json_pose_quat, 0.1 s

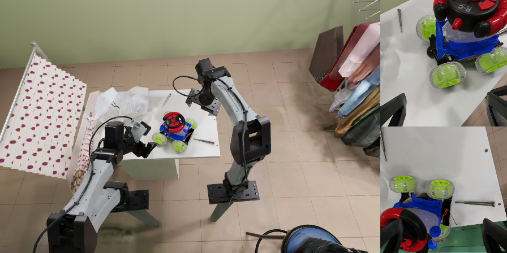R 318 -119 175, 16 20 -97, -40 -88 -25, 88. L 228 114 112, 54 -54 -65, -70 -71 1, 87. Camera -196 -41 941, 49 -3 -87, -8 -100 -1
{"right": {"position": [0.318, -0.119, 0.175], "rotation": [0.116, -0.968, 0.215, -0.058], "gripper": 0.088}, "left": {"position": [0.228, 0.114, 0.112], "rotation": [0.163, 0.841, -0.344, 0.385], "gripper": 0.087}}

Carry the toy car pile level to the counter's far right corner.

{"right": {"position": [0.294, -0.120, 0.209], "rotation": [0.054, -0.951, 0.251, -0.173]}, "left": {"position": [0.235, 0.119, 0.122], "rotation": [0.170, 0.803, -0.452, 0.348], "gripper": 0.080}}
